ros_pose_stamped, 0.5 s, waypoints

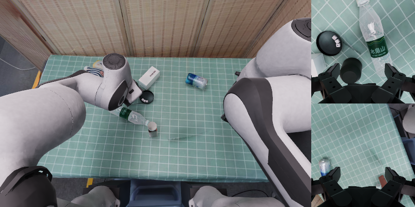R 339 -252 369, 0 0 -100, -89 46 0, 85. L 468 136 138, 5 6 -100, -71 70 0, 85. Camera 143 -14 889, 37 1 -93, 0 -100 -1
right_pose: {position: {x: 0.3392, y: -0.2520, z: 0.3691}, orientation: {x: -0.519, y: 0.855, z: 0.000, w: 0.001}}
right_gripper: {position: 0.0850}
left_pose: {position: {x: 0.4680, y: 0.1360, z: 0.1378}, orientation: {x: -0.387, y: 0.921, z: 0.016, w: 0.033}}
left_gripper: {position: 0.0846}

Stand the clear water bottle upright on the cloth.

right_pose: {position: {x: 0.3392, y: -0.2521, z: 0.3689}, orientation: {x: -0.519, y: 0.855, z: -0.001, w: 0.001}}
left_pose: {position: {x: 0.4151, y: 0.1338, z: 0.1028}, orientation: {x: -0.541, y: 0.838, z: 0.039, w: 0.057}}
